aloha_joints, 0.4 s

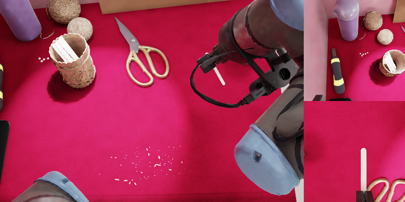R joints -42 -87 -138 -16 85 -172, 428 -56 131, 36 29 -89, -63 78 0, 4. L joints -45 -55 -111 -86 72 40, 370 364 409, 45 -1 -89, 3 -100 3, 87. Camera -1 -2 700, 50 9 -86, 5 -100 -8
[-0.785, -0.952, -1.936, -1.499, 1.263, 0.694, 1.00, -0.730, -1.519, -2.414, -0.282, 1.477, -3.000, 0.05]

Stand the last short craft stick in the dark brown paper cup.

[-0.785, -0.952, -1.936, -1.499, 1.263, 0.694, 1.00, -0.738, -1.564, -2.485, -0.038, 1.323, -2.834, 0.00]
